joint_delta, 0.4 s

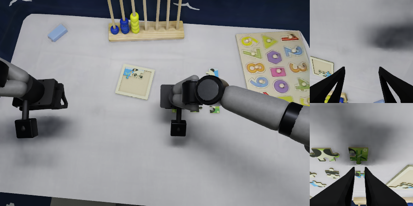R joints -51 29 -75 -91 -63 -21 -59, 438 -25 24, 27 -1 -96, 2 100 0, 17. L joints -36 70 -34 -97 -63 -75 -33, 381 311 124, -1 -17 -98, 0 98 -17, 60. Camera 163 34 777, 33 1 -94, 1 -100 -1

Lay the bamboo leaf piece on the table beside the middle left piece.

R528293573675507524422501
